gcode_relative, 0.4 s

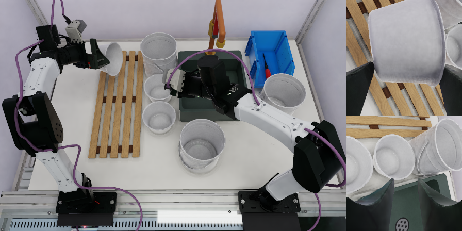R 344 5 230, 48 78 -40, 80 -21 56, 30. L 483 286 190, 67 -55 -50, -44 -84 33, 77. Camera -171 1 943, 48 1 -88, 0 -100 -1

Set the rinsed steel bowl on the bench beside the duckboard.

T1 G91 G1 X5.9 Y5.4 Z-18.8 A0.0 B9.6 C-4.5 S30.3
T2 G91 G1 X25.0 Y33.8 Z-16.0 A-0.1 B3.0 C7.7 S36.1
